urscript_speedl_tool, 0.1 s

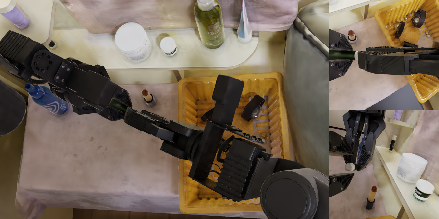R -203 741 227, -78 39 49, 49 87 8, 35. L -242 754 250, 34 94 -8, -48 10 -87, 18. Camera 866, -19 93 30, 98 20 0

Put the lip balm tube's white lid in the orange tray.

speedl(in_tool([0.005, 0.006, 0.023, 0.00, 0.00, 0.00]), a=5) # right
rq_move(170) # right
speedl(in_tool([0.000, 0.000, 0.000, 0.00, 0.00, 0.00]), a=5) # left
rq_move(228) # left
